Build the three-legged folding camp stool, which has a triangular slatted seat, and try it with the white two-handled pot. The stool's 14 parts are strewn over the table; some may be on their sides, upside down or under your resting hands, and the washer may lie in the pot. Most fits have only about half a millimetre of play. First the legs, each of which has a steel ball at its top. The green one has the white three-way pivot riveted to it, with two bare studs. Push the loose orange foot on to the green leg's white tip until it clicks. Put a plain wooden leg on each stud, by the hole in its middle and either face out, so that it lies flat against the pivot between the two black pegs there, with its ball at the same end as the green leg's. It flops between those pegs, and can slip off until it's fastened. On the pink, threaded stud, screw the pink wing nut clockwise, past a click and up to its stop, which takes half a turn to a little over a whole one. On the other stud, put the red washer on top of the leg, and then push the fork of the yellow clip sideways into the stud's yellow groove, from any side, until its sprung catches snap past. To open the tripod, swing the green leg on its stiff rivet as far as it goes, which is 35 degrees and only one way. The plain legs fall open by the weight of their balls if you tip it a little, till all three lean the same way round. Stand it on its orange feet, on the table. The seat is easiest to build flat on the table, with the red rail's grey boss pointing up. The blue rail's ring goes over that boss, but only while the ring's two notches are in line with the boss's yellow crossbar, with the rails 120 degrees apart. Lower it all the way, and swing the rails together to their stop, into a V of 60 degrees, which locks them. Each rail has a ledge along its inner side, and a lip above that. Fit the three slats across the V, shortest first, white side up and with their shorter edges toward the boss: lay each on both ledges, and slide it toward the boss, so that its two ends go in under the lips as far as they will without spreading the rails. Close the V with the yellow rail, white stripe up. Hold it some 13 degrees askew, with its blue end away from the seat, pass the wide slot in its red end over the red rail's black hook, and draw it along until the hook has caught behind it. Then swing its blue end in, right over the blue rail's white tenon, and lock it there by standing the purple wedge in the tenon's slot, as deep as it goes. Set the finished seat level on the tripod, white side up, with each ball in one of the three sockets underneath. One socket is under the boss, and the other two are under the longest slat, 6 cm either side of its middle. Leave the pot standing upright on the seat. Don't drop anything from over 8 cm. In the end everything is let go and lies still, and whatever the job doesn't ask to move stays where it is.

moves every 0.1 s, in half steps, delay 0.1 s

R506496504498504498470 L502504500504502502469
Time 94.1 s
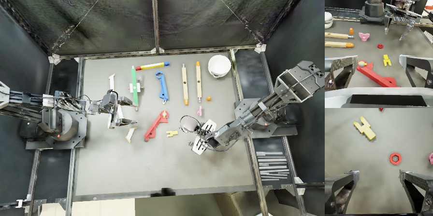C570 R531741302468591526448506415065 L468714322595532496500510599065

R514492507498508498470 L506506500510502505469
R527486518496520494482 L512512503519506509481
R537478524492528492500 L520510503527508512500
R544476539490534491500 L522512507531510516500
R545478547489536489500 L521512509533510516500
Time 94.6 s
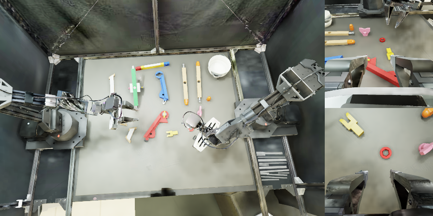C570 R536740306476593528438508422035 L469718322591540497504498600035

R545482557487538489500 L519510513535510516500
R544486563487538491500 L517510515535510516500
R540492567486536493500 L515508517535510516500
R538496570486536493500 L513506519535510516500
R534498572484536493500 L509506521533510518500
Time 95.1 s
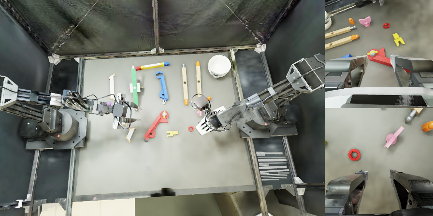C570 R546738319492597524419507442035 L472723324584554502516472595035

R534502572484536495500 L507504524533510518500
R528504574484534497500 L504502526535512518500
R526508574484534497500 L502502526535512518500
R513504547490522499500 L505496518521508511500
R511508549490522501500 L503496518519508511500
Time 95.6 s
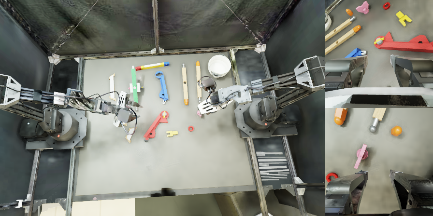C570 R553739335502599514406506465035 L471726329575565510530453583035

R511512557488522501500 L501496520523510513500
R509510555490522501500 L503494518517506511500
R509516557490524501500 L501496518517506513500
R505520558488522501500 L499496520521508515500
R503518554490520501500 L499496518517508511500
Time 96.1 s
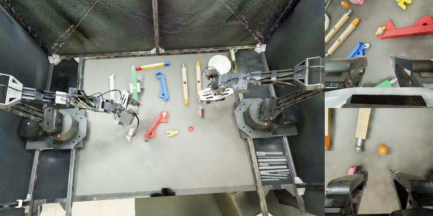C570 R556742346503600505402504480035 L469728333568572515542445572035

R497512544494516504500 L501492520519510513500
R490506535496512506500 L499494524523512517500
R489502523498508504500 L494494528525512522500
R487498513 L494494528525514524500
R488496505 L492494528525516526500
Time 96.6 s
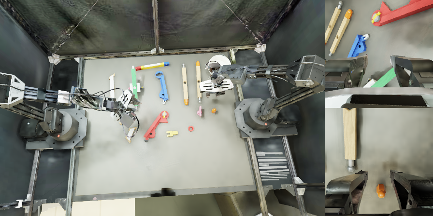C570 R558745354503600500400503491035 L467730337558579522559441556035

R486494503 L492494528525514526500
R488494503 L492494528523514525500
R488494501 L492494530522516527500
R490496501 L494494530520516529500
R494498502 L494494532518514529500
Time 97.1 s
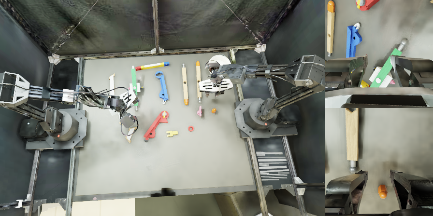C570 R557745355503600500400503492035 L464731342542586530578449535035

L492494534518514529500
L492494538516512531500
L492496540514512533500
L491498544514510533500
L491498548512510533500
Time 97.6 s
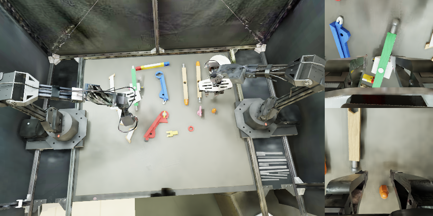C570 R556745355502600500400502492035 L461733348523590536593469518035

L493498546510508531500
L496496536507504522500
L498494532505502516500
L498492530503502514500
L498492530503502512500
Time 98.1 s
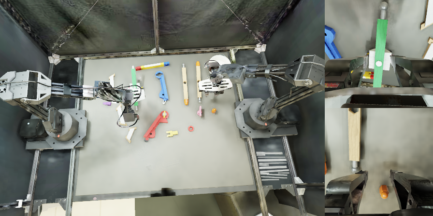C570 R556745355502600500400502491035 L459735354507591540599489509035

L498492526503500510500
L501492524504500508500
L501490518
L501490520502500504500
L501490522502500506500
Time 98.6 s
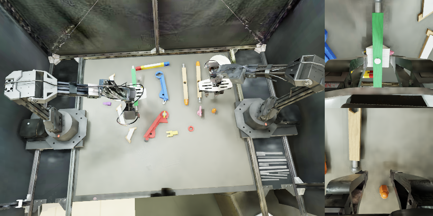C570 R556745355502600500400502491035 L459736357500591541600498507035

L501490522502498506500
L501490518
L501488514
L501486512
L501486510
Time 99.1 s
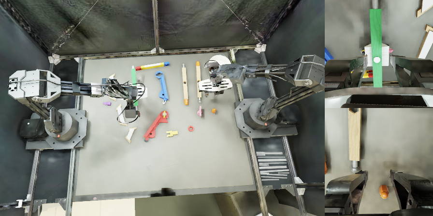C570 R556745355502600500400502491035 L459736359496591541600502506035

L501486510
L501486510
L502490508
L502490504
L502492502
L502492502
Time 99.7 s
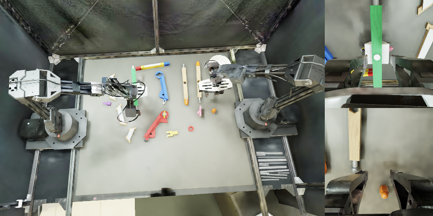C570 R556745355502600500400502491035 L459735360496591542600502507035

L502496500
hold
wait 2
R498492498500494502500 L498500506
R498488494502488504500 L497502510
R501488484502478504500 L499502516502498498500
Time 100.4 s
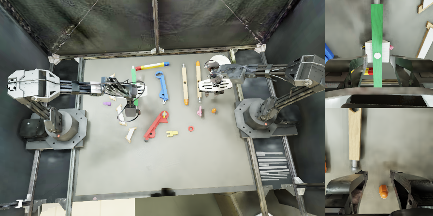C570 R556744355502600500401502489035 L459735360496591542600501507035

R506492474502468504500 L499506516
R516500459502462500500 L499504510
R521502447500460500500 L498506504
R523508443500462498500 L498512504
R525512445498468496500 L498518504
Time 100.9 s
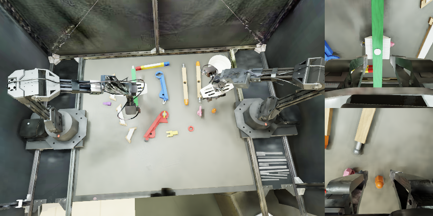C570 R557743348499600501407500464035 L459734363497590542600500508035

R523512453498474494500 L496522506
R518508471498484496500 L494524502
R513506483500490498500 L492530506
R513506485500494498500 L490536507
R513504485500494498500 L490536507
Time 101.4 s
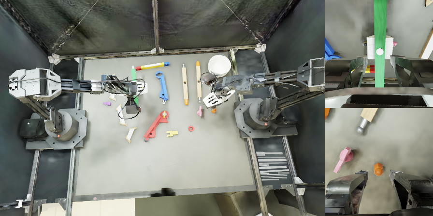C570 R560744340501600500414501449035 L459736364498590543600498507035

R511504487500494498500 L490536505
R511504491 L490530503
R510504495 L490530503
R510504497 L490528503
R510504499 L490530503
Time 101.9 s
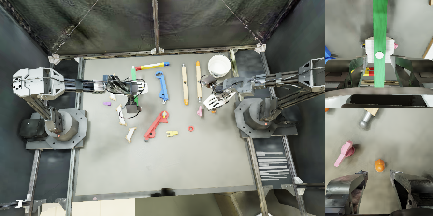C570 R560744338501600500416501446035 L459740366498590543600498507035

R508504498 L490528501
R510506499 L490524499
R506504500 L490520497498498506500
L490518497
L492516498
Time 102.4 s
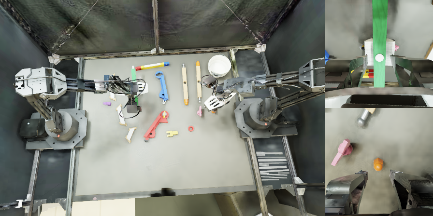C570 R561744338502600500416502446035 L459742367498590543600499507035

L492514498
L494510498
L496506498
L494506498
L496504498
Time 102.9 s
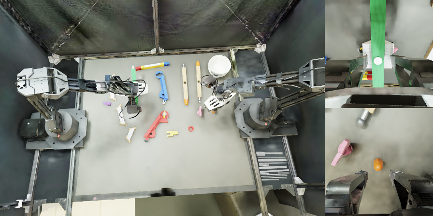C570 R561744338502600500416502447035 L458743367496590542600500508035

hold
hold
hold
hold
R500510500 L502498500500500498466
R502522500500498502500 L502498500500500500466
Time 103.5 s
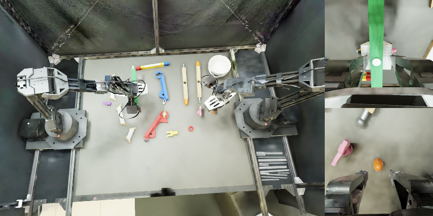C570 R561745338502600500416502446035 L458744367496591542600501508028

R502538500 L510474505502500494480
R500550500 L522450507503500488482
R500546500 L522432507503504488482
R500538502 L518422505501508488482
R502522502 L508440498499518490490
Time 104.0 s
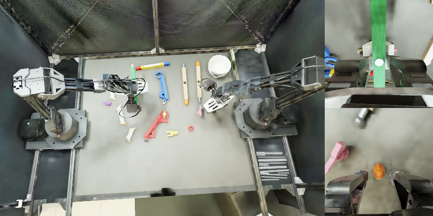C570 R561753338500600500416501446035 L459738367499591542600498507019

R502510502 L504456492497526488490
R502504500 L511468489497534486490
L519472487497536484490
L527472486499538484490
L531474484501538484490
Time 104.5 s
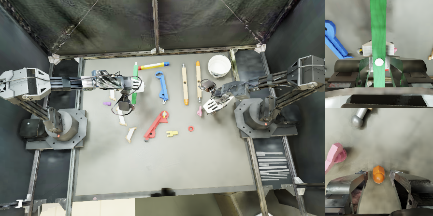C570 R561754338500600500416501446035 L461732364514592538598491485019

L535476482503538484490
L537476482505538482490
L539474478505538482490
L541474478507538482490
L545472477509538483490
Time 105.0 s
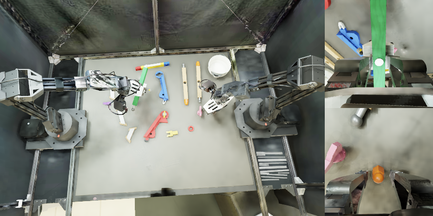C570 R561755338501600500416501446035 L469729360534589532588482456020

L547470477511538483490
L548468473513538481490
L550466473515536481490
L548464471515534481490
L542466472515530483490
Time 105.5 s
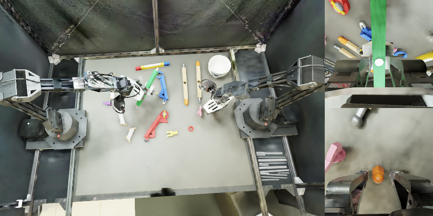C570 R561755338501600500416501446035 L477725356551582527570478432020

L535468476513524485490
L531476480511522489490
L527482482509518490490
L525488483509516490490
L523492485506514492490
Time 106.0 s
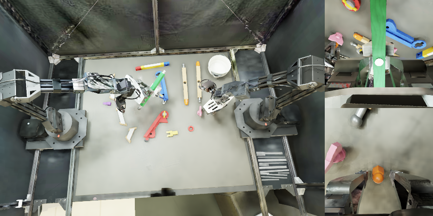C570 R561755338501600500416501446035 L483721353561575524556480420020

L519496487506512496490
L517494487506510496490
L519490487506510494490
L519488487506510494490
L513492491504508496490
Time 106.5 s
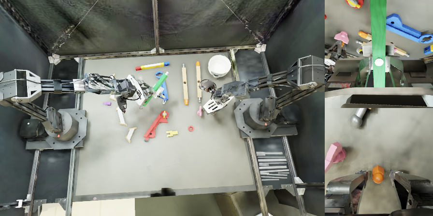C570 R561755338501600500416501446035 L486720352565573523551481416020

L511494491502506496490
L508494492
L506496492
L506496494
L506496494
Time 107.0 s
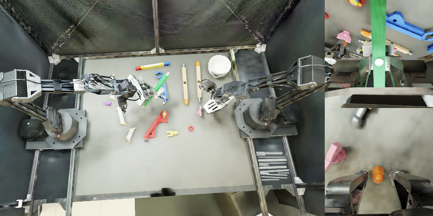C570 R561755338501600500416501446035 L487720351566571522549482415020

L504498496
L504498496
hold
hold
hold
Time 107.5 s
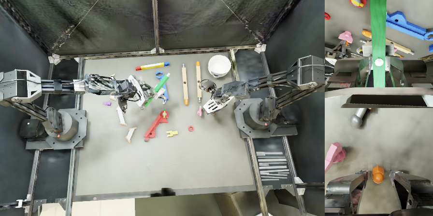C570 R561755338501600500416501446035 L487720350567571522547482414020

hold
R500500502500500500465
R500500502500500500465
R488480503500500504480
R472458506501500510482
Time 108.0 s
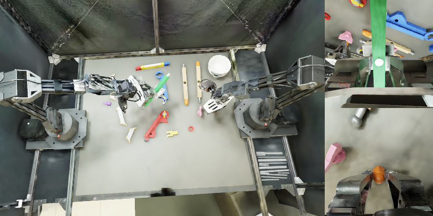C570 R561754338501600500416501446019 L487720350567571522547482414020

R468434506501502512482
R472420504499502510482
R460412504494506508490
R444408505489508509490
R431412508486510507490
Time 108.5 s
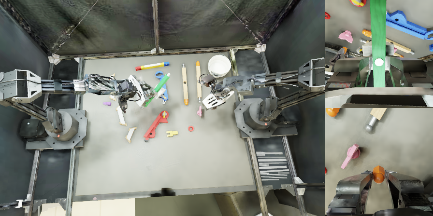C570 R556741339497600498415496448019 L487720350567571522547482414020

R423414509482512507490
R421414515479512511490
R421410519479512515490
R420408525479512517490
R420406529479510519490
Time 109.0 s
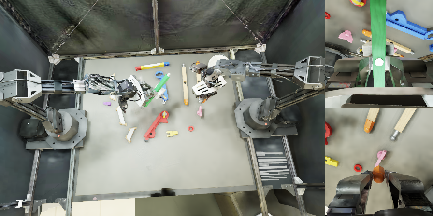C570 R541724341490598484411484457018 L487720350567571522547482414020

R422408533479510523490
R422406537478508527490
R421410541478506529490
R419412547478506533490
R421416553480504537490
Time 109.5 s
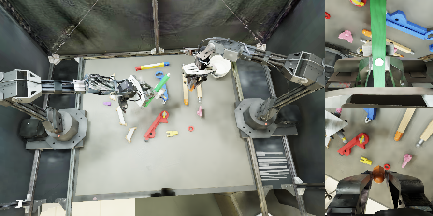C570 R525707349473591469413463468018 L487720350567571522547482414020

R424418558482504539490
R439432554486502537490
R455446547490500533490
R466458540492500528490
R474464529495500522490
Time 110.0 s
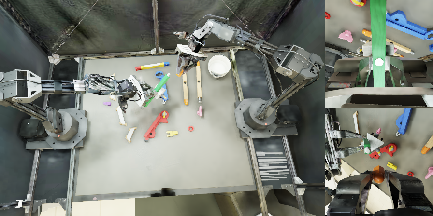C570 R513696360453578458423441476018 L487720350567571522547482414020

R477480517497500518490
R479490509497498516490
R482494507497498514490
R486498505497500512490
R490496503498500508490
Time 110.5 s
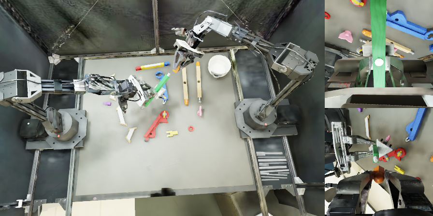C570 R509695364446571455429433478018 L487720350567571522547482414020

R490496499
R490498495
R488498493
R489498491
R490496491502498506490
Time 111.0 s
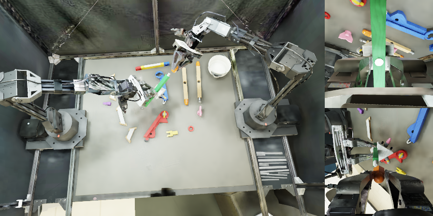C570 R508697365444570455430432480018 L487720350567571522547482414020

R493494490502496506490
R493490490
R495490490
R495490490
R495488490
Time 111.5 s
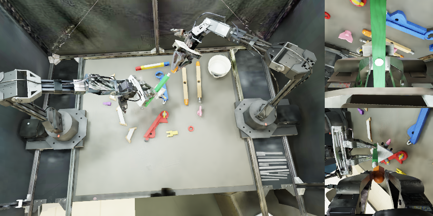C570 R508697365444570455430431480018 L487720350567571522547482414020

R494490492
R496492494
R498492496
R500492500
R500492498
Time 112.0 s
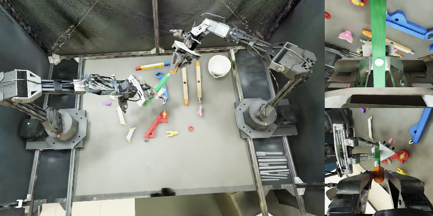C570 R507697363444569455431430479018 L487720350567571522547482414020

R500492500
R500494500
R500496502
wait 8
R494494504498502500490
R488488507
R490506501492502498490
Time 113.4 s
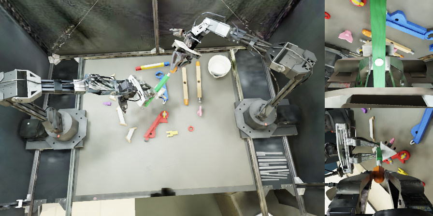C570 R506695364443569455432430479018 L487720350567571522547482414020

R492528494488502493490
R494534494488502493490
R496530494490502493490
R496530492492502494490
R496526492494500494490
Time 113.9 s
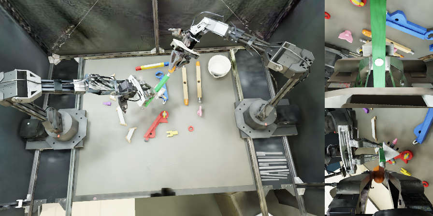C570 R505696364442567454432429482018 L487720350567571522547482414020

R498522494494500496490
R500522494494500496490
R500520496496502496490
R502520498496502494490
R500516498
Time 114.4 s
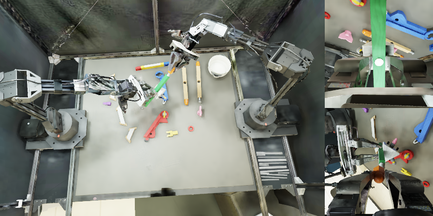C570 R504697363443567453432429483018 L487720350567571522547482414020

R500514496
R498510494
R494512494
R490512493
R492510492
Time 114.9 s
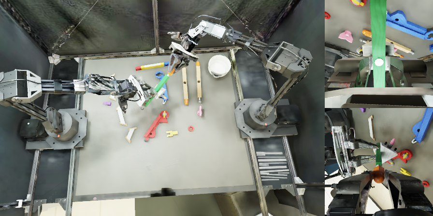C570 R504699362443568453430430484019 L487720350567571522547482414020

R493508490
R492510492
R492510492
R493510490
R492508494
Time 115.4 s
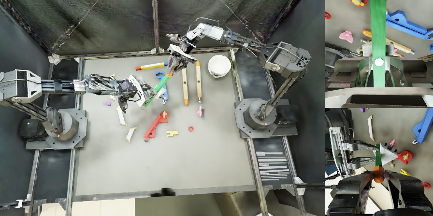C570 R502701361444568453430430484019 L487720350567571522547482414020

R494506494
R496506492
R496504492
R496504492
R496502492
R496502492
R496502492
R496502492
R496502492
R496502492500498500518
R496502492500498500518
R496502494500498500515
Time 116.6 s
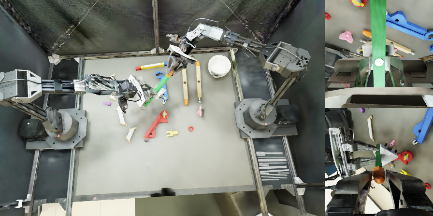C570 R502702361444568453430430484027 L488720350567571522547482414020

L496504500
R502500506
R502498506 L496502502
R502498506
R501478510504500506500
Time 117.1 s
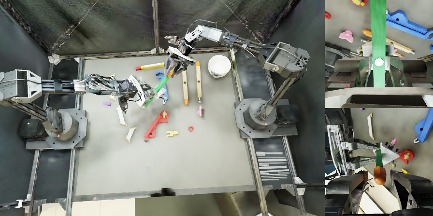C570 R502702359444568452430431483036 L488720350567571522547482414020

R501456512507500510500
R515444525508502508500
R526436532508502506500
R544442539506506500500 L500500500496496496490
R552452541506508492500 L500500500494492492490
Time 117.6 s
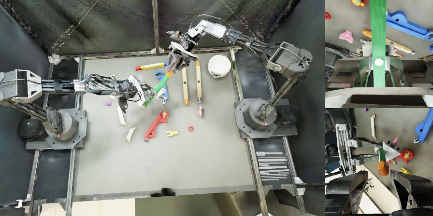C570 R504696362443567453431430482036 L488720350567571521547481414020

R562478536507512482500 L502502500487486485490
R568506530508516472500 L502506498481484479490
R549508519507512478500 L502504498487488483490
R551518517507512476500 L502506500483484481490
R559526524510516473500 L504508500479482477490
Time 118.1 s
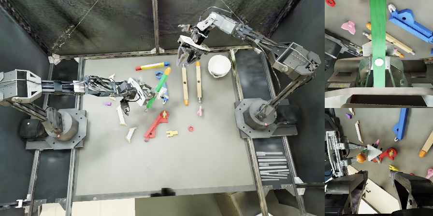C570 R516696368451577459420442486036 L489719350573564522552468421020

R566540530514520469500 L506512500475480474490
R566546532516520467500 L506518502473480474490
R545532523511514479500 L504518500481488485490
R541536520511512481500 L502518500483488487490
R545546523513514477500 L504520498481484485490
